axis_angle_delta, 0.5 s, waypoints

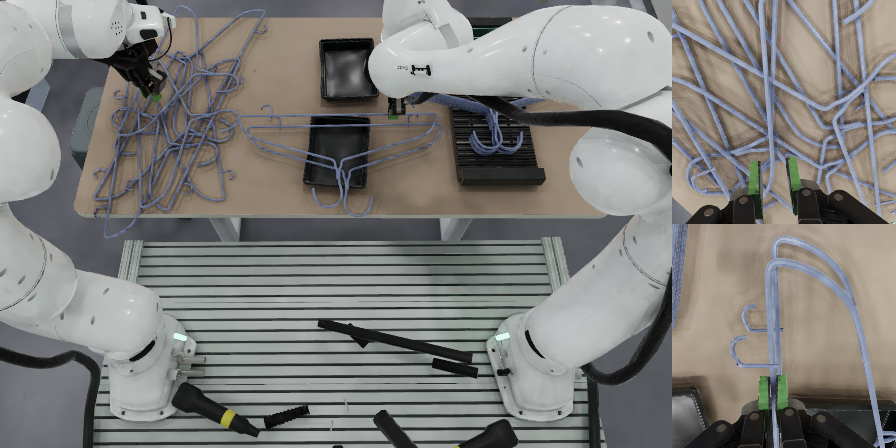R 483 -118 75, 0 -1 -100, -100 -1 0, 4. L 521 430 93, 0 -1 -100, -46 -89 1, 20. Camera -192 7 945, 42 0 -91, 0 -100 0

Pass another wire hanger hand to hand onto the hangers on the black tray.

right position: -0.5 -1.5 -2.1; rotation: -0.29 0.36 0.89 0.4; gripper: 0.0
left position: 0.1 0.0 -4.9; rotation: 0.26 -0.72 0.64 0.1; gripper: 2.0
